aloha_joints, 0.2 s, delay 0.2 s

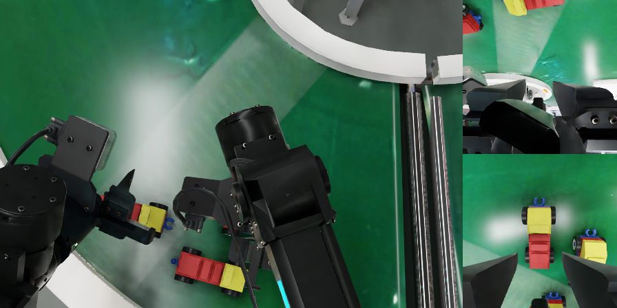R joints 33 145 145 -89 1 -59, 415 1 91, 1 1 -100, -100 -2 -1, 50. L joints -9 87 64 -23 1 0, 417 185 171, 69 -11 -71, 17 99 0, 37. Camera 328 19 750, 24 6 -97, 24 -97 0
[-0.156, 1.516, 1.122, -0.400, 0.021, 0.002, 0.44, 0.574, 2.527, 2.536, -1.550, 0.015, -1.035, 0.59]

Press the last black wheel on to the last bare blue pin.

[-0.156, 1.516, 1.122, -0.400, 0.021, 0.002, 0.44, 0.576, 2.534, 2.532, -1.560, 0.017, -1.032, 0.60]
